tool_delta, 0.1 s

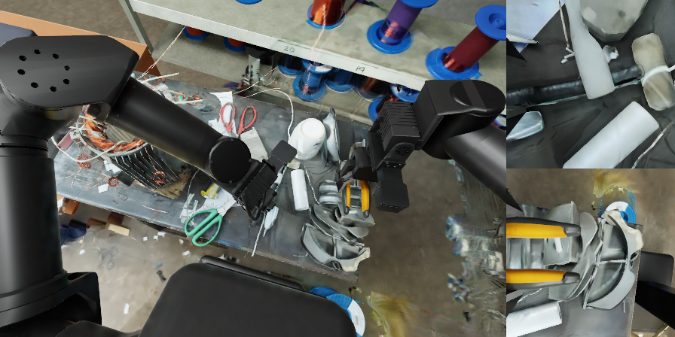R 248 610 166, -4 97 -25, -99 0 14, 68. L 17 702 157, 7 100 7, 79 -2 -62, 40. Camera 751, 0 94 33, 100 0 0

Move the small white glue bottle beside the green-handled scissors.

R500500500500500500459 L492536499500501487501
